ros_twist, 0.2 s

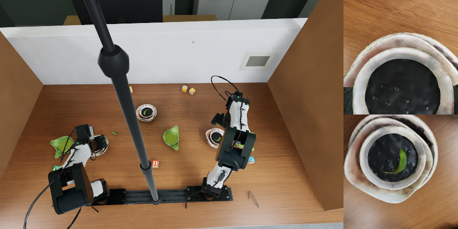R 281 -352 144, 0 0 -100, -63 -77 0, 100. L 263 334 65, 47 17 -86, 35 -94 0, 88. Camera -175 -49 995, 55 -4 -83, -4 -100 2

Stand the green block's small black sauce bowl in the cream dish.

right_twist: {linear: {x: 0.000, y: 0.000, z: 0.000}, angular: {x: 0.00, y: 0.00, z: 0.00}}
right_gripper: {position: 0.100}
left_twist: {linear: {x: 0.001, y: 0.002, z: -0.003}, angular: {x: 0.00, y: 0.00, z: 0.00}}
left_gripper: {position: 0.076}
